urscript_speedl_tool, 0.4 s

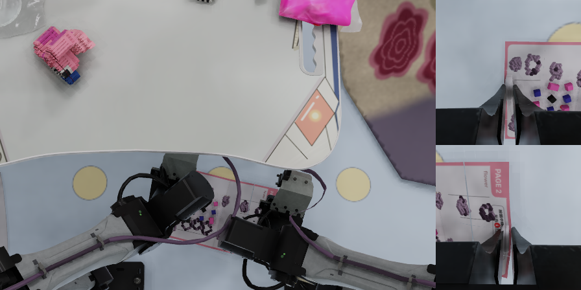R 94 1114 108, 2 87 50, 96 12 -25, 9. L -80 1116 174, 15 82 56, 97 -1 -24, 8. Camera 865, 0 97 24, 100 0 0

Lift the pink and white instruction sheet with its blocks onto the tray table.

speedl(in_tool([0.000, 0.002, -0.006, 0.00, 0.00, 0.00]), a=5) # right
rq_move(245) # right
speedl(in_tool([-0.002, -0.006, -0.007, 0.02, -0.01, 0.01]), a=5) # left
rq_move(249) # left
